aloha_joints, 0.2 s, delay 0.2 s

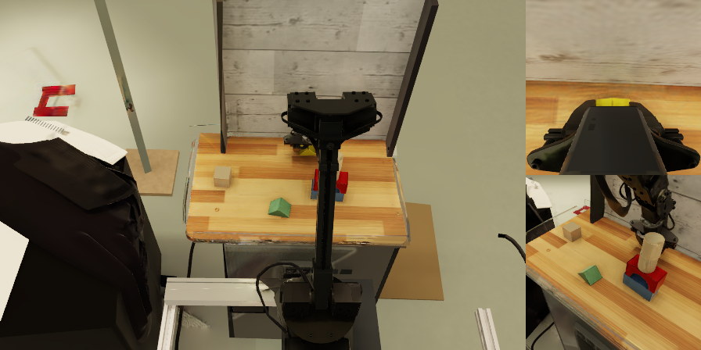R joints 1 23 26 10 15 -10, 377 -1 17, 44 1 -90, 2 -100 0, 36. Camera -298 70 809, 60 2 -80, 2 -100 0
[0.019, 0.397, 0.458, 0.173, 0.255, -0.169, 0.65]

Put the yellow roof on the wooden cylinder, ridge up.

[0.104, 0.301, 0.496, -0.198, 0.345, 0.431, 0.00]
